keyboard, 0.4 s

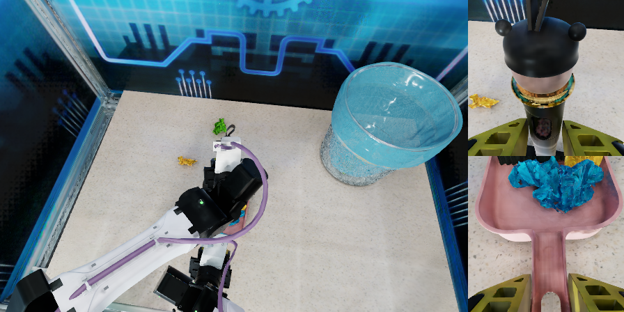R -57 722 81, 9 73 67, 99 4 -17, 24. L -22 578 277, -1 57 82, 100 1 0, 23. Camera 763, -1 89 45, 100 1 0

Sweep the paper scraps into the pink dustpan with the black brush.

R> x24 L> d1 r24 w5 x23
